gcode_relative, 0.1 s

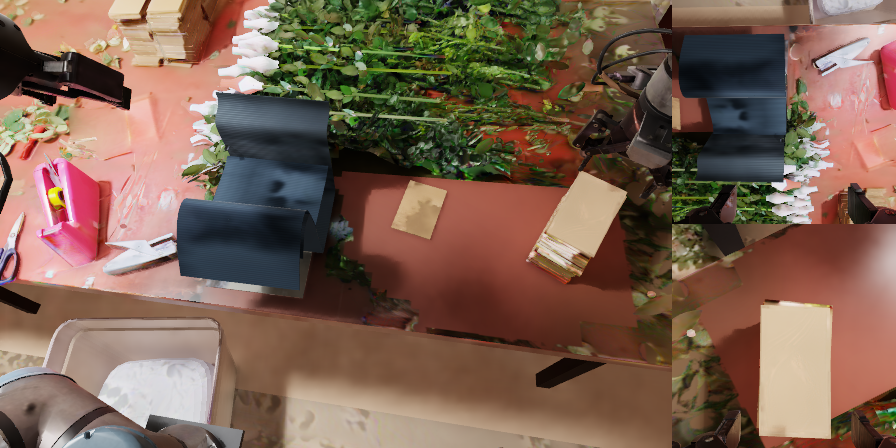R 505 -305 169, 0 0 -100, 46 89 1, 88. L 375 360 429, 48 -1 -88, 2 100 0, 87. Camera 71 2 757, 46 16 -87, 16 -98 -9

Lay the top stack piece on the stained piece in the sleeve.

T1 G91 G1 X-2.4 Y1.7 Z-3.5
